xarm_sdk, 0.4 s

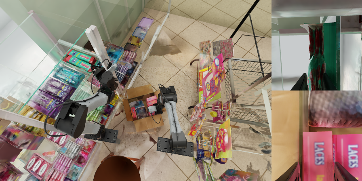R 307 -90 180, -18 38 -91, 91 42 0, 41. L 346 304 803, 58 81 0, -2 1 -100, 20. Camera -72 -74 1496, 40 13 -91, 16 -98 -7
right.set_servo_cartesian([306.8, -89.5, 179.6, -179.7, -24.8, 115.0])
right.set_gripper_position(358)
left.set_servo_cartesian([345.9, 303.5, 803.2, -90.2, 0.9, -35.7])
left.set_gripper_position(169)

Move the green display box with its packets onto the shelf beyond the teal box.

right.set_servo_cartesian([306.9, -89.5, 179.7, -179.7, -24.8, 115.0])
right.set_gripper_position(354)
left.set_servo_cartesian([344.7, 308.9, 802.4, -90.5, 1.2, -34.6])
left.set_gripper_position(92)
